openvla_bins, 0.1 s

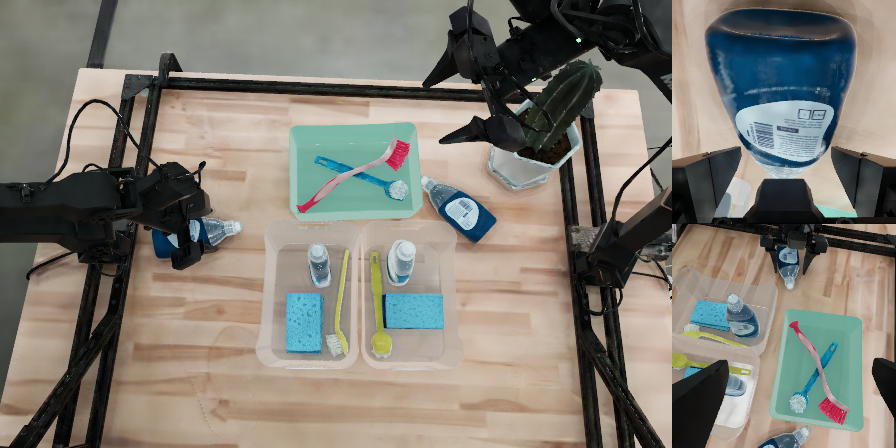R 135 -148 649, -67 34 66, -19 -94 29, 79. L -243 12 957, 50 26 83, -24 -88 42, 79. Camera 939, 0 -30 -95

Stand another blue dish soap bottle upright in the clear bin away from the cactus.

128 128 128 128 128 128 254 126 125 122 128 129 127 255
